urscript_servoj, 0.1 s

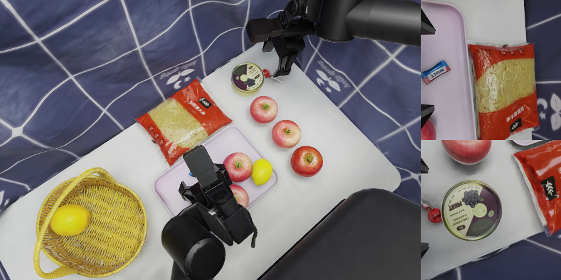R joints -55 -67 71 -95 -17 39 54, 444 -377 94, 8 21 -97, 94 -35 0, 79. L joints 4 10 -42 -125 60 55 78, 301 -21 92, 59 -6 -81, -10 -100 0, 81. Camera 168 45 832, 25 -19 -95, -60 -80 0
servoj([-0.9518, -1.1744, 1.2435, -1.6548, -0.3051, 0.6737, 0.9510]) # right
rq_move(65) # right
servoj([0.0645, 0.1762, -0.7300, -2.1825, 1.0456, 0.9592, 1.3556]) # left
rq_move(62) # left

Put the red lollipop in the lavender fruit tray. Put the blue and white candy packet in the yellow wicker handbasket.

servoj([-0.9629, -1.1680, 1.2528, -1.6172, -0.2789, 0.6355, 0.9777]) # right
rq_move(63) # right
servoj([0.0616, 0.1791, -0.7329, -2.1817, 1.0506, 0.9543, 1.3590]) # left
rq_move(63) # left
